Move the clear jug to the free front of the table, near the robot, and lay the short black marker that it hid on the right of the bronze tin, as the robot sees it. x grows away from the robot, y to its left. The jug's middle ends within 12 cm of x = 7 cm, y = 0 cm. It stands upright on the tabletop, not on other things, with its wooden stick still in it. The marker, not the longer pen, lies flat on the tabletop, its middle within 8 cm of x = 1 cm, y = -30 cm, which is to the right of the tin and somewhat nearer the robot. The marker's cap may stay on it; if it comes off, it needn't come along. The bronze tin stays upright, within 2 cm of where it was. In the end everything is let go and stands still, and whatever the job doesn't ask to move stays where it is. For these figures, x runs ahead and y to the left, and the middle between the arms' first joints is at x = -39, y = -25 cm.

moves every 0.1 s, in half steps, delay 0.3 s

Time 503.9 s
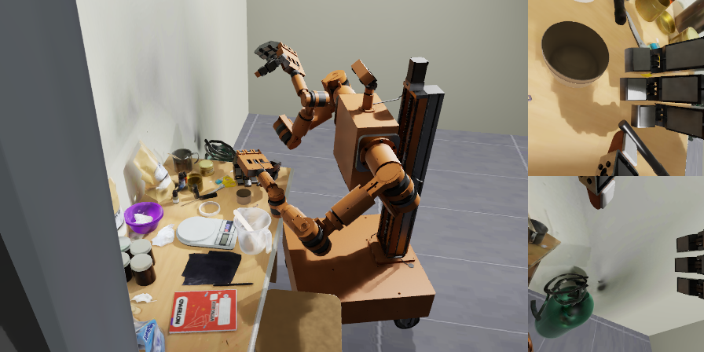C535 R499703757423564495476464410114e535779729 L494801671500599489407504536012e548772542

L500512500
L500514500
L500514500
L502512500e513524507
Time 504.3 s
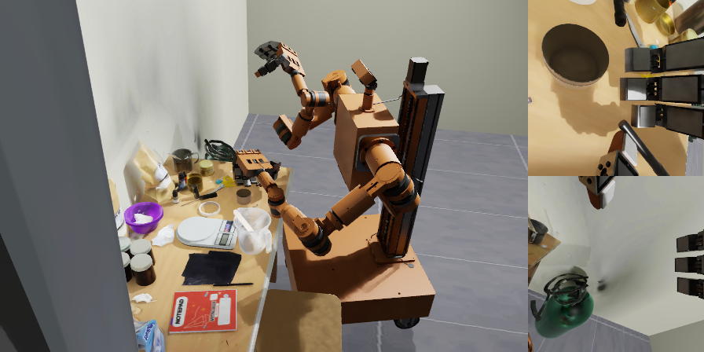C535 R499703757423564495476464410114e535779729 L493801670500599489407504536012e548772542

L500508500e513522507
L496508500
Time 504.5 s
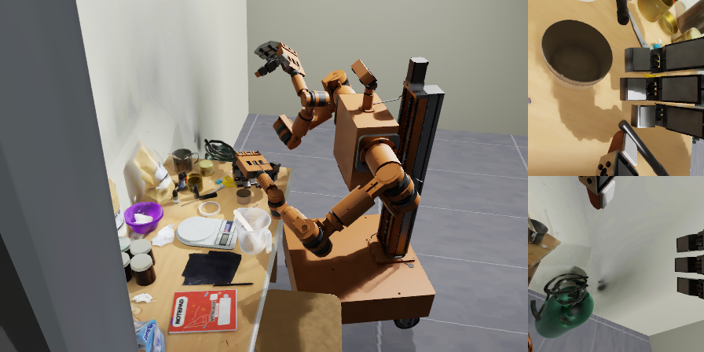C535 R499703757423564495476464410114e535779729 L493803670500599489407504536012e549774542

L500504500
L500500500500500500514
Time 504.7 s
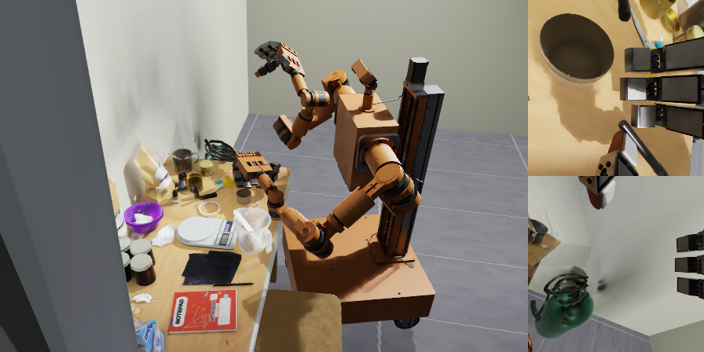C535 R499703757423564495476464410114e535779729 L493804670500599489407504536012e550776543

L500498500500500500514
L500494500
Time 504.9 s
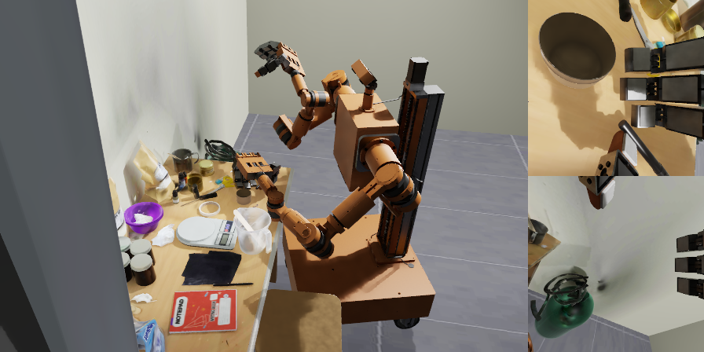C535 R499703757423564495476464410114e535779729 L493805670500599489407504536012e551777544

L500492500
L500486500
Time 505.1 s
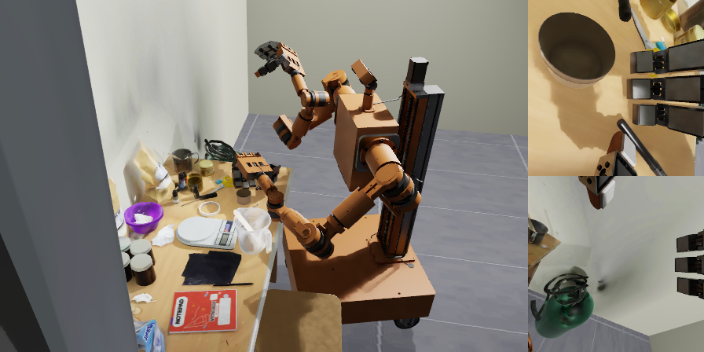C535 R499703757423564495476464410114e535779729 L493805670500599489407504536024e551777544

L500480500
L500478500
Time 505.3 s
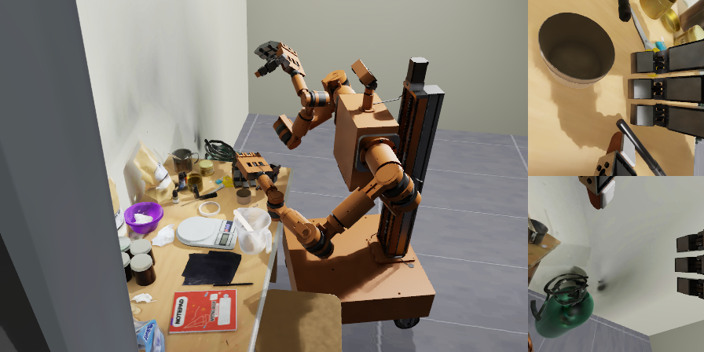C535 R499703757423564495476464410114e535779729 L493804670500599489407504536025e550777543

L500478500
L500476500
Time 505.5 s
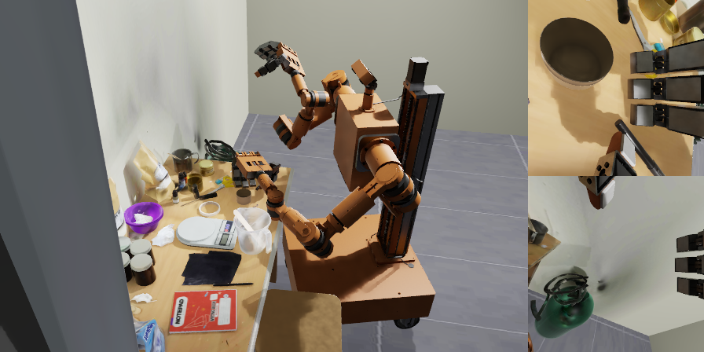C535 R499703757423564495476464410114e535779729 L493803670500599489407504536024e550775543

L498476500
L498478500500500502511
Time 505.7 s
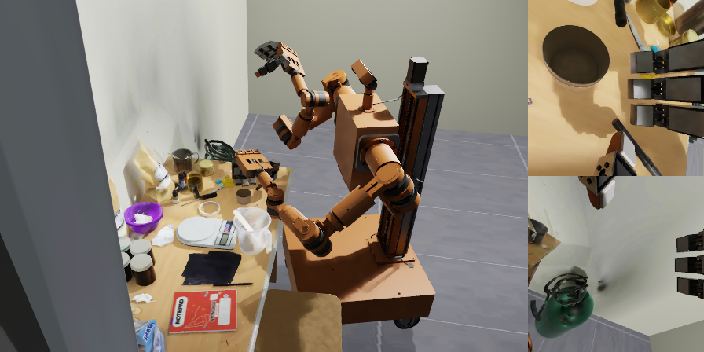C535 R499703757423564495476464410114e535779729 L493801670500599489407504536024e548773542

L500478500500500500511
L500478500
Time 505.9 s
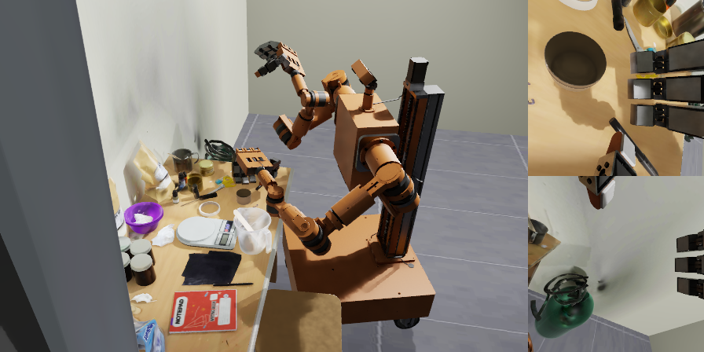C535 R499703757423564495476464410114e535779729 L493798670500599489407504536024e547771542

L498476500
L500476500
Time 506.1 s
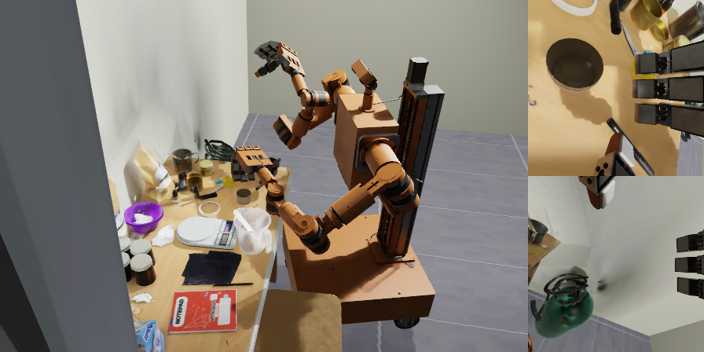C535 R499703757423564495476464410114e535779729 L493796670500599489407504536034e546769541

L500478500e494486497
L500488500e498496498
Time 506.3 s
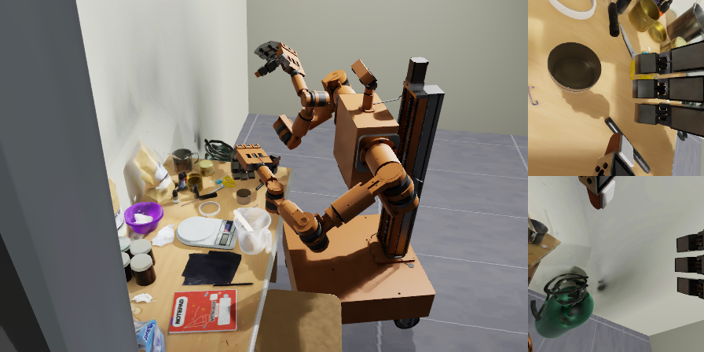C535 R499703757423564495476464410114e535779729 L493793670500599489407504536035e545766541

hold
hold
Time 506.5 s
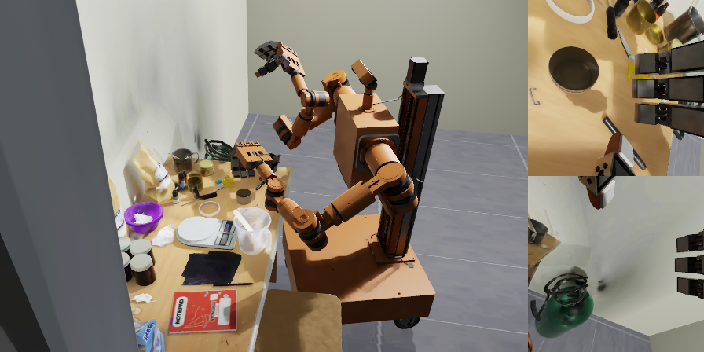C535 R499703757423564495476464410114e535779729 L493791670501599489407505536034e544764540

hold
hold
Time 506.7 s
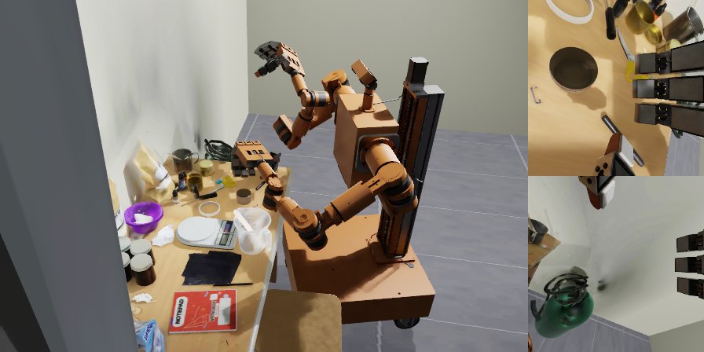C535 R499703757423564495476464410114e535779729 L493790670500599489407504536034e544764540

hold
hold
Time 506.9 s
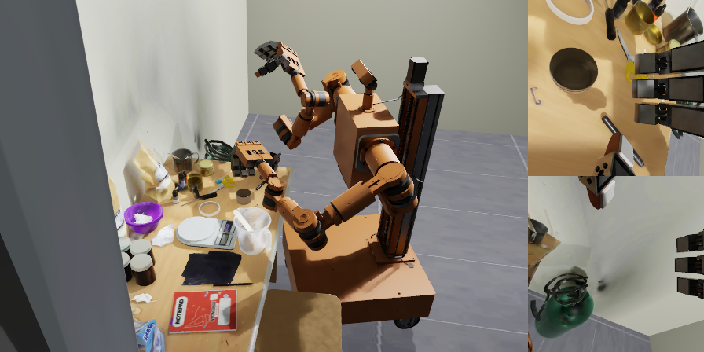C535 R499703757423564495476464410114e535779729 L493790670500599489407504536034e544764540

hold
hold
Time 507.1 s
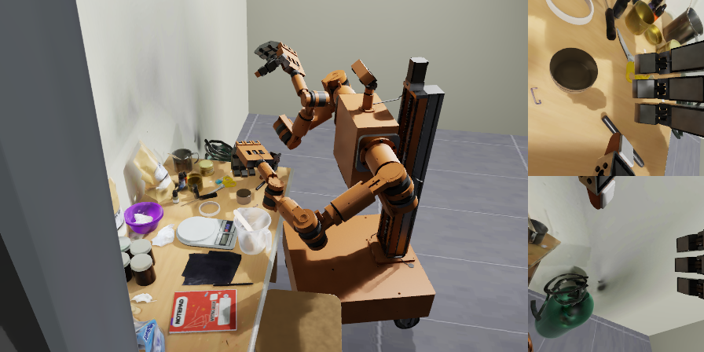C535 R499703757423564495476464410114e535779729 L493790670500599489407504536034e544764540

hold
hold
